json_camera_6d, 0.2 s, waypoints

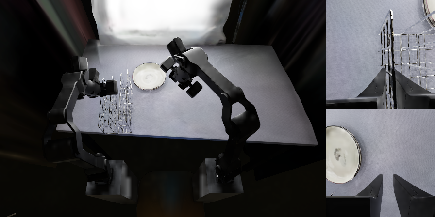R 64 -114 848, -10 17 98, 72 70 -5, 13. L -274 -72 884, 14 7 99, 99 -11 -13, 3. Camera 850, -2 -48 -88
{"right": {"position": [0.064, -0.114, 0.848], "rotation": [0.691, -0.697, 0.194, 0.716, 0.697, -0.046], "gripper": 0.013}, "left": {"position": [-0.274, -0.072, 0.884], "rotation": [-0.105, -0.991, 0.082, 0.985, -0.115, -0.128], "gripper": 0.003}}

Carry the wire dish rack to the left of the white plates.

{"right": {"position": [0.039, -0.121, 0.873], "rotation": [0.746, -0.627, 0.224, 0.653, 0.755, -0.060], "gripper": 0.013}, "left": {"position": [-0.305, -0.108, 0.906], "rotation": [-0.098, -0.992, 0.083, 0.987, -0.107, -0.119], "gripper": 0.000}}
